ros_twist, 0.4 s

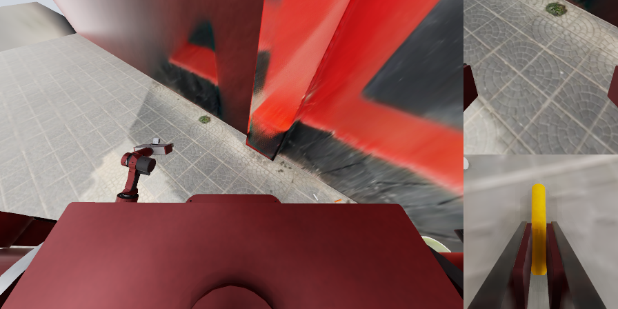R 237 -649 22, 41 -57 -71, -82 -57 -1, 9. L 566 423 449, 74 2 -67, 2 -100 0, 92. Base. Camera 96 -1 1086, 53 1 -84, 1 -100 -1

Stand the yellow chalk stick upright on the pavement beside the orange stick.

right_twist: {linear: {x: -0.001, y: 0.003, z: 0.047}, angular: {x: -0.01, y: 0.02, z: 0.01}}
right_gripper: {position: 0.000}
left_twist: {linear: {x: 0.000, y: 0.000, z: 0.000}, angular: {x: 0.00, y: 0.00, z: 0.00}}
left_gripper: {position: 0.092}
cmd_vel: {linear: {x: 0.000, y: 0.000}, angular: {z: 0.000}}
